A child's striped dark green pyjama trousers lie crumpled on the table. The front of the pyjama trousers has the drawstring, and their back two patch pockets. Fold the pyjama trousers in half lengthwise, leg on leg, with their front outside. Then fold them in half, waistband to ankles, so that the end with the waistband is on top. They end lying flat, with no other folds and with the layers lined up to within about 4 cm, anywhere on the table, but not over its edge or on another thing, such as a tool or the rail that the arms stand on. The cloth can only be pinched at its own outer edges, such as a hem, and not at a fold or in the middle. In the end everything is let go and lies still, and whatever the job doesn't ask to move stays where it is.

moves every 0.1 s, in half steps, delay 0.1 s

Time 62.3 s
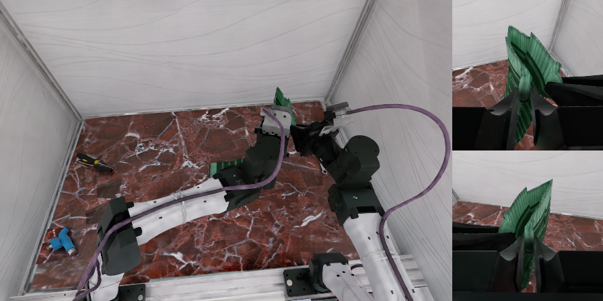C556 R545631362459496591590513541012 L536633362531500595595492469012

R536538503502488502490 L553500494505500492490
R530530504502490500490 L544492496505500492490
R526526504500490500490 L539486495505500492490
R518520505500492500490 L529480494505500492490
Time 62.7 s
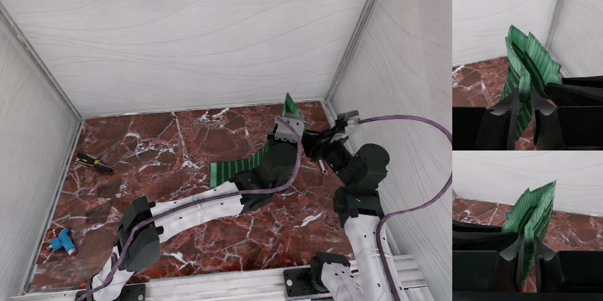C556 R552636361457494590589513544012 L544639362531500595595492469012

R513518507498494502490 L523478494504500494490
R508516507496494502490 L515472493504500494490
R505514508496496502490 L511470491504500494490
R505516508494498504490 L507470491504500494490
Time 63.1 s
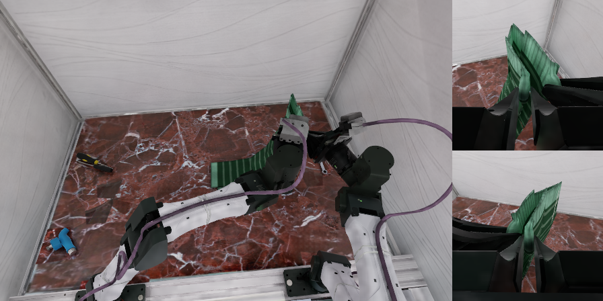C556 R553637361454493589588512546012 L546640362531499595595491469012

R505516510494500504490 L507470491504500494490
R507518511494500504490 L507470491504500494490
R507518511494500504490 L507470491504500494490
R507516509494500502490 L507474492
